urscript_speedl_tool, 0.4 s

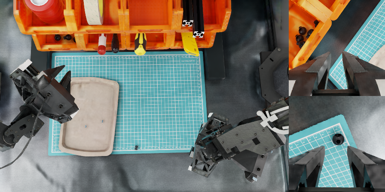R 176 760 9, 0 100 0, -39 0 -92, 28. L -167 633 177, 35 52 78, 62 50 -61, 12. Camera 800, 3 98 18, 100 -3 0

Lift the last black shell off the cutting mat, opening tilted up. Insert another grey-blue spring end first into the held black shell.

speedl(in_tool([0.000, 0.000, 0.000, 0.00, 0.00, 0.00]), a=5) # right
rq_move(130) # right
speedl(in_tool([-0.024, 0.040, -0.003, -0.17, -0.24, 0.61]), a=5) # left
rq_move(203) # left
